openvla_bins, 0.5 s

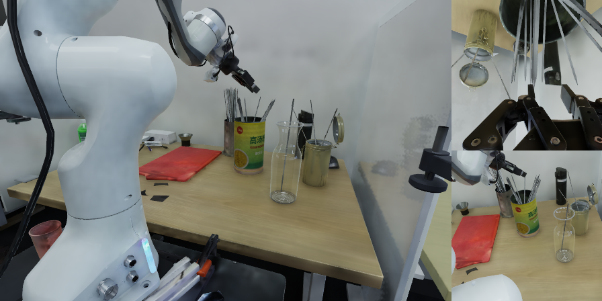R 110 -237 914, 72 60 36, -23 -28 93, 41. Camera 386, 0 -95 -31

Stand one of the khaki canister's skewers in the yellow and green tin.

129 133 80 132 146 122 174
